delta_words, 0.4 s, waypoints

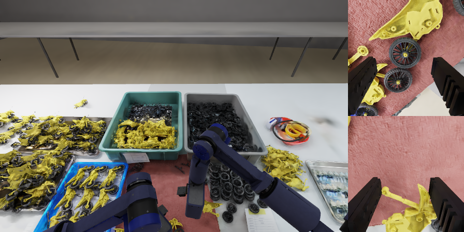R 67 605 263, -2 100 0, 16 0 99, 39. L -66 603 179, 2 100 1, 69 -1 -73, 47. Base. Camera 653, 0 63 78, 100 0 0

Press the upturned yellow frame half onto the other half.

R left 9 up 75 near 20 tipaway 4 ccw 3 tipleft 25 close 7 L right 9 up 60 away 5 tipaway 11 cw 11 tipright 26 close 2 B500500501
